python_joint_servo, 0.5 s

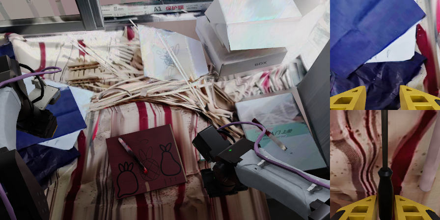R joints 30 87 44 -46 2 27, 203 -118 35, 4 -1 -100, 6 -100 2, 13. L joints 16 110 89 -62 2 39, 377 333 117, 14 0 -99, -38 -92 -5, 31. Camera -4 42 864, 48 -4 -88, -8 -100 0
right.servo_j([0.531, 1.521, 0.770, -0.798, 0.033, 0.466])
right.gripper.move(0.013)
left.servo_j([0.282, 1.914, 1.560, -1.084, 0.038, 0.676])
left.gripper.move(0.031)

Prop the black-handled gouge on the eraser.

right.servo_j([0.502, 1.499, 0.706, -0.699, 0.035, 0.407])
right.gripper.move(0.000)
